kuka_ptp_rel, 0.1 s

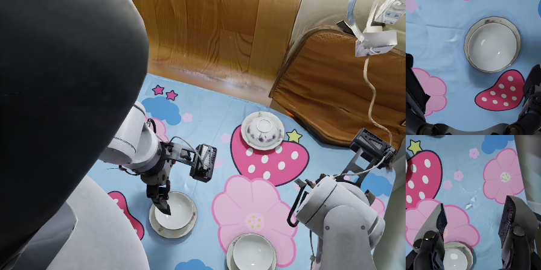R joints -49 -47 49 -112 -51 40 76, 484 -198 200, 57 5 -82, 10 -100 0, 65. L joints 49 -47 -22 -127 45 17 -74, 267 67 126, 19 -28 -94, -82 -57 1, 115. Camera 116 -173 950, 30 31 -90, 71 -70 0

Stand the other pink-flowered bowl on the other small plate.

R: GRIP(65.3)
L: PTP_REL {A1 -0.47, A2 0.75, A3 -0.97, A4 0.28, A5 -1.13, A6 -0.95, A7 0.06}
L: GRIP(116.3)
